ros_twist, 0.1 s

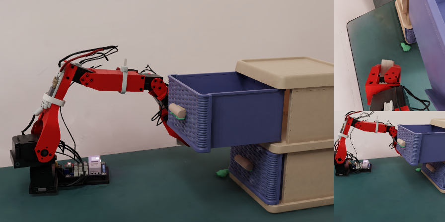R 208 51 53, 53 16 -84, -8 -97 -23, 21. Camera 69 -628 287, 15 95 -27, 99 -16 0

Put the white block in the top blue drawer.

twist: {linear: {x: -0.040, y: 0.011, z: 0.263}, angular: {x: 0.34, y: -1.17, z: 0.11}}
gripper: {position: 0.000}
